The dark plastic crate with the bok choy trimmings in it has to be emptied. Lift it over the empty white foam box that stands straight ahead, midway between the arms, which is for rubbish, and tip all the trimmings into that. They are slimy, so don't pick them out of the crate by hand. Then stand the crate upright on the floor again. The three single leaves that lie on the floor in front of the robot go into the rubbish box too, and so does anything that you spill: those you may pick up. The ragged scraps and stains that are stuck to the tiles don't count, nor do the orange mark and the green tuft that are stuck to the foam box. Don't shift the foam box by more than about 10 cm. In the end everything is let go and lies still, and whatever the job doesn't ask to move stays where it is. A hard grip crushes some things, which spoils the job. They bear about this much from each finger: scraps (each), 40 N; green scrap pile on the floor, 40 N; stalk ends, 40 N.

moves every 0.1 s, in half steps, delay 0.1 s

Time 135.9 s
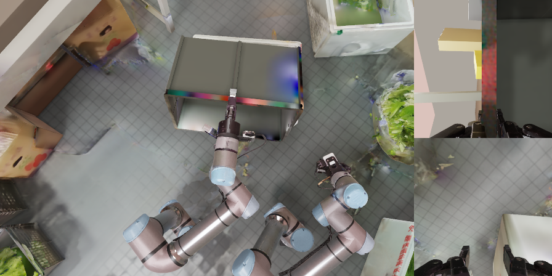C580 R609821280502588548400501502048 L503740333511522597497597478017

L420582397391492511490
L415616393389488511490
L413656390387486509490
L417690393387484509490
L420712399395488507490
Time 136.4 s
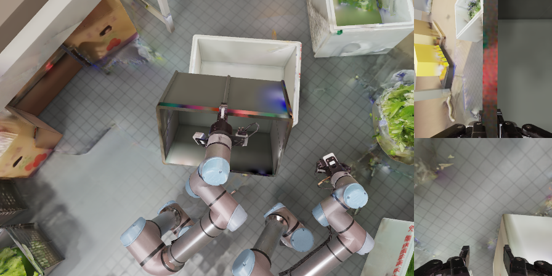C580 R609821280502588548400501502048 L495751322507563577494577437016

L423720409403494506490
L438728429415504507490
L450736444425510506490
L481740464435508505490
L508742481444504503490
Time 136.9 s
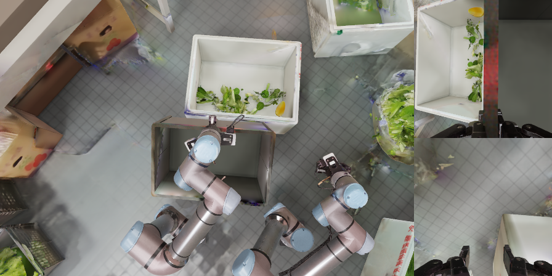C580 R609821280502588548400501502048 L484784310502592538492538408016

L541738495452496502490
L566736507460488503490
L583732515464482501490
L595730520468476501490
L601728520472474502490
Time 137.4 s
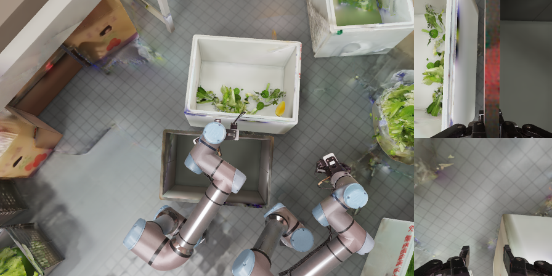C580 R609821280502588548400501502048 L492823310501599512496512401016

L600726522474472500490
L587710517480476500490
L573696514484480501490
L549664508488486501490
L532636505492492499490
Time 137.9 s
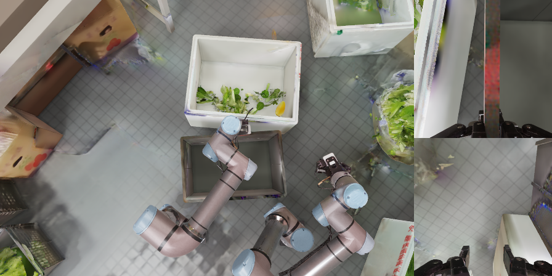C580 R609821280502588548400501502048 L505854313500600501508501400016

L518608501496496500490
L508588499
L504560498498498500540
L502540498500500500540
L502524498500500500540
